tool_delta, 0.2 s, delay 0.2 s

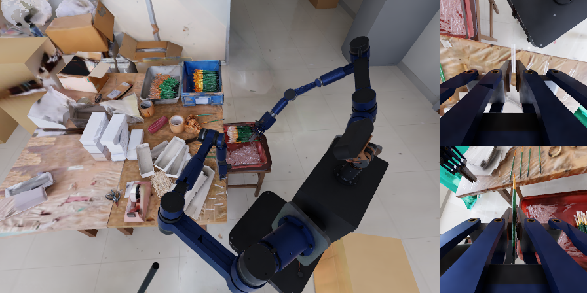R 179 991 800, -60 70 -38, -14 37 92, 5. L 0 1030 561, 0 100 0, 20 0 -98, 6. Camera 1077, -1 80 60, 100 1 0

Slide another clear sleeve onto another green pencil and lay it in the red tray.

R499498499500500500496 L503488499502501500497
